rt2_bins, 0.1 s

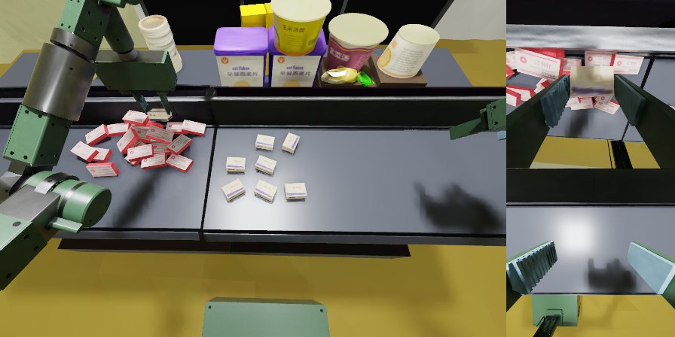R 624 -407 191, 37 0 -93, 0 -100 0, 86. L 760 313 115, 0 5 -100, 4 -100 -5, 52. Base. Head 14 41. Camera 365 34 520, 46 3 -89, 2 -100 -2

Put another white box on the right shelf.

0 128 128 128 128 128 128 0 124 116 134 126 123 115 120 128 128 128 128 128
